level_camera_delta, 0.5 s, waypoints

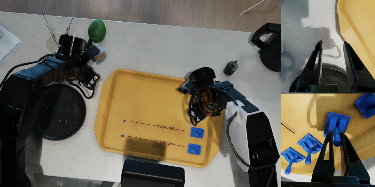R 205 1072 222, 0 100 0, 80 0 60, 9. L -154 1011 348, 32 90 28, 70 -3 -72, 28. Camera 1118, 0 96 26, 100 0 0

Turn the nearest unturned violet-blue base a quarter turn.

R501499501500423501491 L425423595553505447501
